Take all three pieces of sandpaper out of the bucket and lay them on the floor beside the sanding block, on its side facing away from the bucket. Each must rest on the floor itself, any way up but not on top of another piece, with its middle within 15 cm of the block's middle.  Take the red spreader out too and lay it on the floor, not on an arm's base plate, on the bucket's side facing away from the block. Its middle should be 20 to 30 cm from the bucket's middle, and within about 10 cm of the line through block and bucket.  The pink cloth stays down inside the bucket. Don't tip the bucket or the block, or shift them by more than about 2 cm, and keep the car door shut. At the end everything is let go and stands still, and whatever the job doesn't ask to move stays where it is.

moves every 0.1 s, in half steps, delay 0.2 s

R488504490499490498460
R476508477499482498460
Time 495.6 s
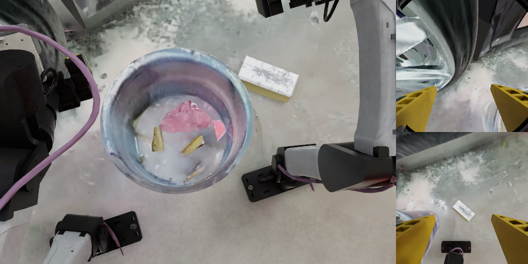C574 R542624350483587546594500534094 L438626316476558578595498531095

R459512460499468496460
R450514446498460494473
R442512437498452494482
R440516431498448494500
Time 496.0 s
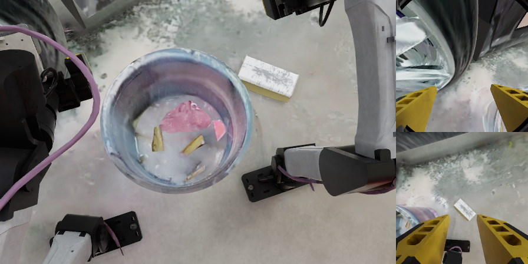C574 R537626346480588543590498544033 L438626316476558578595498531095

R438522427496446495500
R439524425493446494500
R442522426493446494500
R444524427493446494500
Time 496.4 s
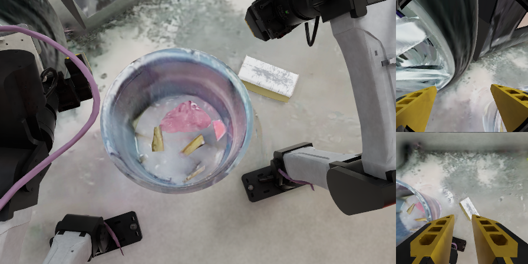C574 R528628337473589537575495566029 L438626316476558578595498531095

R448526426493448494500
R449526423493448494500
R450526425493448494500
R453526426493448494500
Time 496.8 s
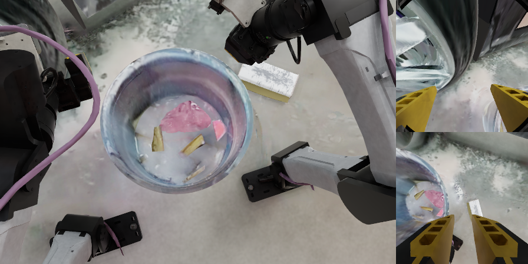C574 R518632328467590527554494584029 L438626316476558578595498531095

R456530429493448494500
R457532431493448494500
R459534432494448496500
R458536435495448498500
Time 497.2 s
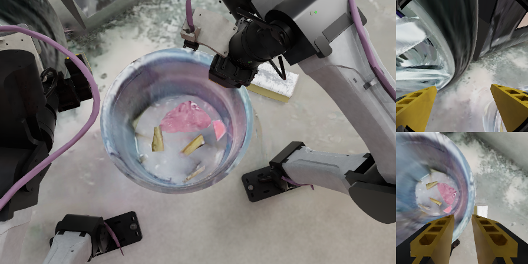C574 R510637318466593516529494596029 L438626316476558578595498531095

R460542440495448498500
R463544441495446498500
R464550445494446496500
R465556447494446496500
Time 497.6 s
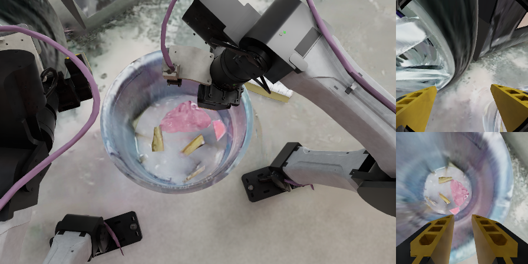C574 R504643309466594505502496600029 L438626316476558578595498531095

R466562449493444494500
R468566450493444494500
R473570450494444496500
R477574451492444497500
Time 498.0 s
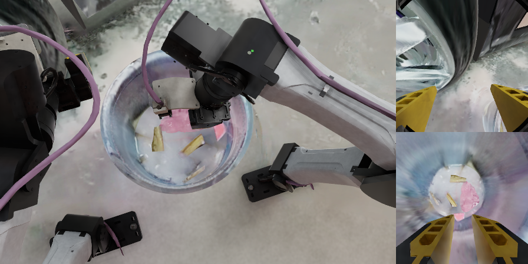C574 R499653302470595495476498597029 L438626316476558578595498531095

R486550463493460498500
R489546470494464500500
R494544472494468502500
R499552470493468498500
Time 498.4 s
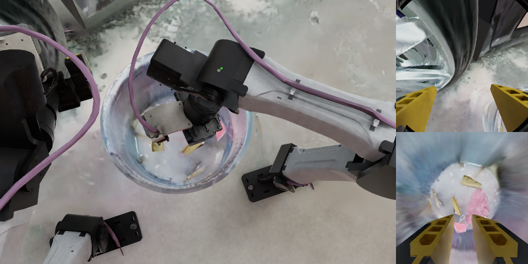C574 R496662298474596488456499590029 L438626316476558578595498531095

R502544471493472498500
R500536477493476498500
R501530480494480500500
R504528481493484498500
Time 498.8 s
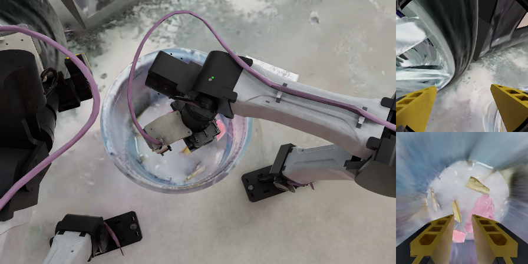C574 R496669296476596485445500584029 L438626316476558578595498531095

R507526480493486498500
R507524480492486497500
R507524480492486497500
R507524480492488497500
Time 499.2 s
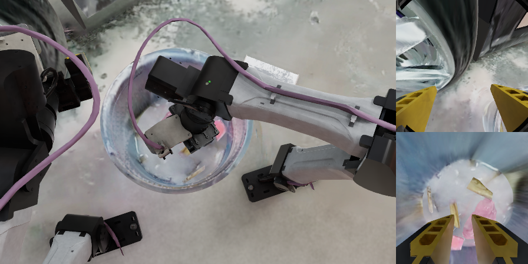C574 R495673296476596484441498580029 L438626316476558578595498531095

R509522479492490497500
R510514481492492497500
R508508482492492497500
R510506481492494495500
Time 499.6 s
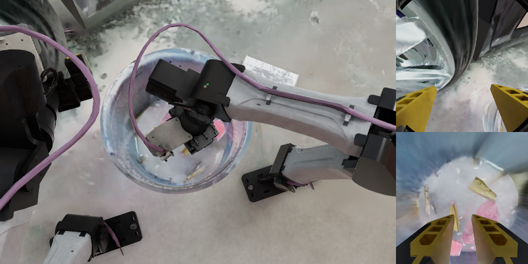C574 R495675296476596484438498579029 L438626316476558578595498531095

R510508481492494495500
R510506481492494495500
R511506483492496495500
R512504487493498494500
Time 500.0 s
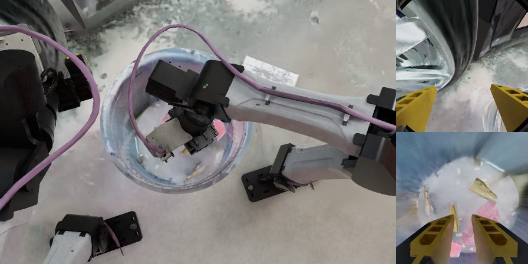C574 R495675295476596483437498577029 L438626316476558578595498531095

R509504490496500495500
R507502495
R504502499
hold
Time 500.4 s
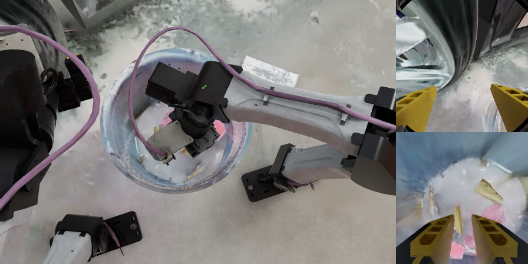C574 R496676294478596480436502577029 L438626316476558578595498531095

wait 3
R503506497497500499500
R508514493495500498500
R513520489494498496500
R512522487494498496500
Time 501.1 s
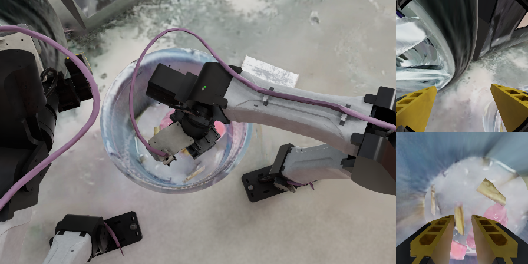C574 R497677293480596479436503577029 L438626316476558578595498531095

R504522494
R497522497
R492524501
R490526502
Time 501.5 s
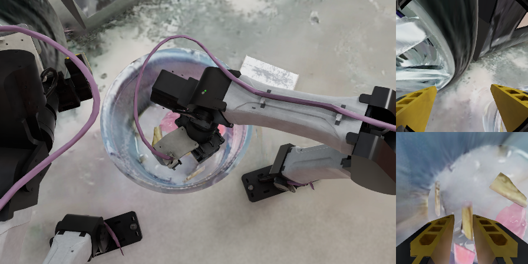C574 R500681291484596476436508576029 L438626316476558578595498531095

R486522503503504507500
R484516504505510509500
R481512505508516510500
R481510505511520511500
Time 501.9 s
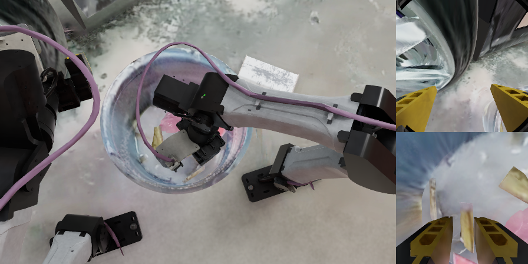C574 R500685291484596476436509577029 L438626316476558578595498531095

R482502509511516511500
R483496513510512509500
R484492515508508510471
R487492511507506508471
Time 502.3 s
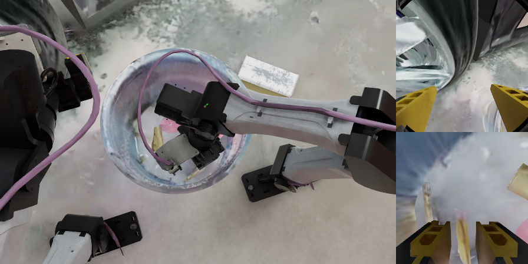C574 R499687290480596478441506580029 L438626316476558578595498531095

R491492510507504506489
R491492510506504504494
R492494507506504504494
R494496507503502503494
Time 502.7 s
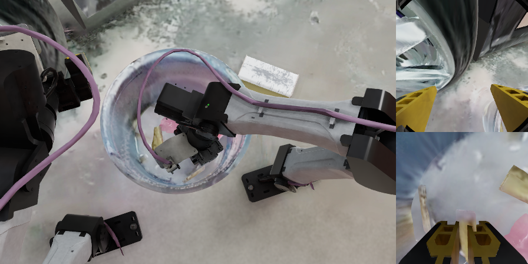C574 R498687290478596480442504582007 L438626316476558578595498531095

R495480504
R497468503
R495438504
R494416507
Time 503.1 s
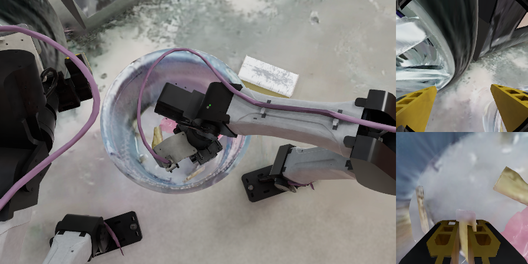C574 R498686291477596481443502582007 L438626316476558578595498531095

R498394505
R507386502
R516422498497500493494
R521462494496500491494
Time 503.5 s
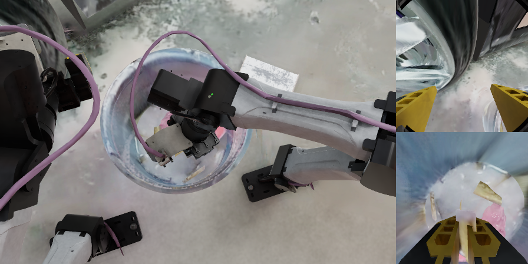C574 R494670293473595483443498582007 L438626316476558578595498531095

R527496492495498487494
R518500495496500491494
R511498500
R505498502
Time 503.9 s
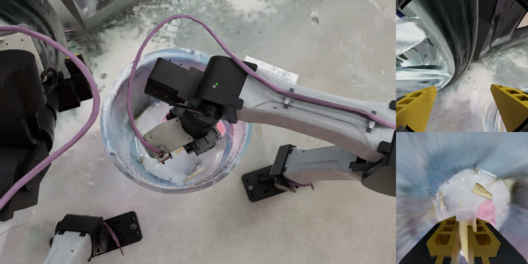C574 R496665292476595482443501582007 L438626316476558578595498531095

hold
R499496503
R497498503
hold
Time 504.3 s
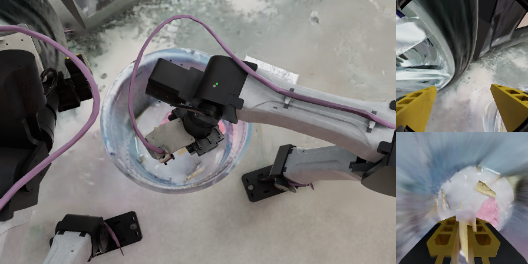C574 R497665292477596482443502582007 L438626316476558578595498531095

hold
hold
hold
hold
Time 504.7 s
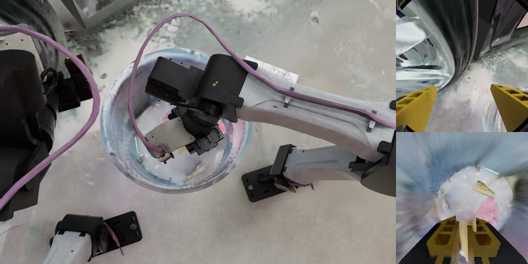C574 R497665292477596482443502582007 L438626316476558578595498531095

hold
R500470511506504504494
R502440523511508507494
R508404538517514511494
R517384545521518509494
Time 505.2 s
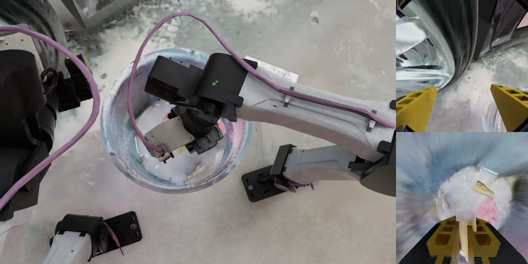C574 R496662293475596484444499583007 L438626316476558578595498531095

R529376547524522508494
R535374547524522508494
R547384555526526505494
R553392566526530505494
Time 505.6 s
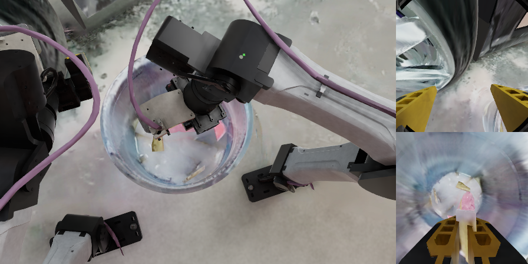C574 R496640302465594499452483586007 L438626316476558578595498531095

R557428570524528502494
R556462573521524499494
R555484571518520495494
R536488549514512497494
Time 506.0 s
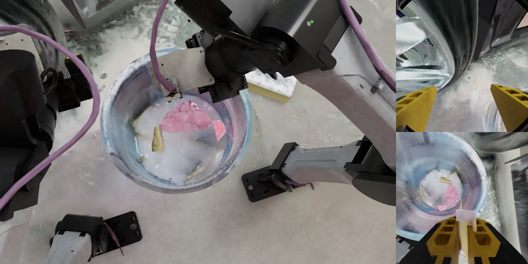C574 R503625314461590517469469590007 L438626316476558578595498531095

R532496550517510500494
R534510556518510502494
R542520572520514503494
R530514555517508504494
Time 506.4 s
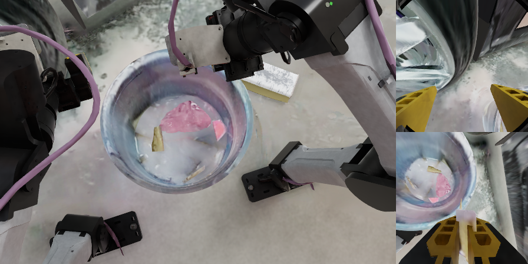C574 R510625323465590526477465591007 L438626316476558578595498531095

R521518554517506504494
R519528557517506506494
R529542564517510506494
R517528551517506506494
